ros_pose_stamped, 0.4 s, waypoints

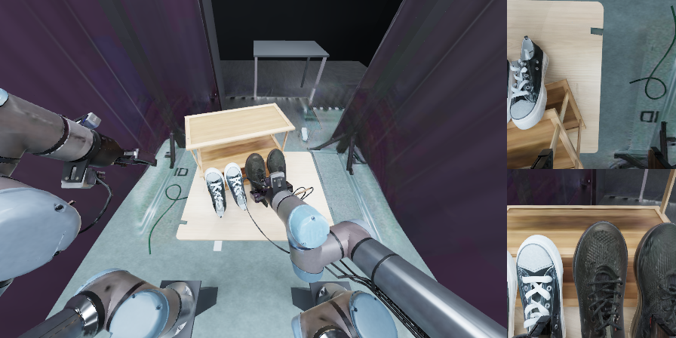R 390 -40 255, 73 24 -64, 31 -95 0, 87. L 372 365 414, 45 0 -89, -1 100 0, 88. Camera 80 8 763, 62 0 -79, 1 -100 0
right_pose: {position: {x: 0.3899, y: -0.0402, z: 0.2549}, orientation: {x: -0.896, y: -0.141, z: -0.416, w: 0.066}}
right_gripper: {position: 0.0875}
left_pose: {position: {x: 0.3721, y: 0.3652, z: 0.4136}, orientation: {x: -0.007, y: 0.973, z: 0.000, w: 0.231}}
left_gripper: {position: 0.0876}

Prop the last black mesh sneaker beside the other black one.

right_pose: {position: {x: 0.3885, y: -0.0404, z: 0.2568}, orientation: {x: -0.895, y: -0.143, z: -0.417, w: 0.064}}
right_gripper: {position: 0.0876}
